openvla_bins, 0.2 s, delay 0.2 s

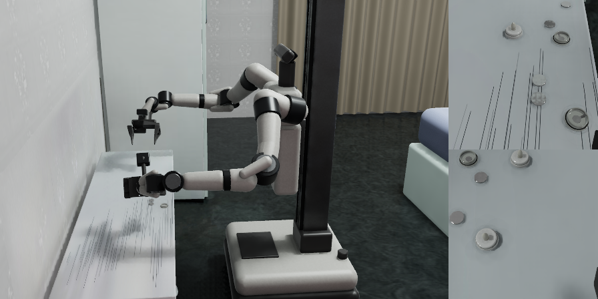R -338 -33 2114, 3 87 -49, -100 1 -3, 89. L -273 130 1720, -18 12 98, 98 -6 19, 89. Base. Camera 826, 0 -94 -34

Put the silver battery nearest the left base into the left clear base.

129 133 118 129 129 130 131 134 131 132 127 131 130 130 128 128 128
